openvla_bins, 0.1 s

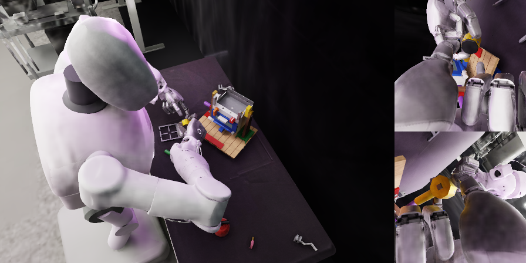R -55 -42 1183, -37 -24 90, -86 45 -24, 30, tips -51 -75 196, -49 -115 197, -27 -77 96, -7 -80 91, 11 -88 81. L -69 -71 1195, 35 87 -34, 37 21 90, 48, tips -53 67 196, -53 126 197, -27 77 97, -6 80 92, 12 87 83. Camera 1063, -1 -56 -83

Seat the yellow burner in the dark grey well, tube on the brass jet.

128 128 128 128 128 128 46 128 128 128 128 128 128 128 128 128 128 128 128 128 128 128 128 129 127 128 128 128 124 128 128 128 128 128 128 128 128 128 128 128 128 128 128 128
